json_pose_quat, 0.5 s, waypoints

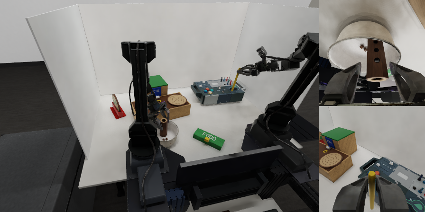R 344 -326 287, 70 59 -40, 65 -76 0, 11. L 199 165 90, -33 -37 -87, 73 -68 1, 64. Camera -402 323 664, 79 -17 -59, -21 -98 0
{"right": {"position": [0.344, -0.326, 0.287], "rotation": [0.189, -0.787, -0.287, -0.512], "gripper": 0.011}, "left": {"position": [0.199, 0.165, 0.090], "rotation": [0.107, 0.887, 0.383, -0.234], "gripper": 0.064}}

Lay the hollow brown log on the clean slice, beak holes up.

{"right": {"rotation": [0.189, -0.787, -0.288, -0.512], "gripper": 0.000}, "left": {"gripper": 0.000}}
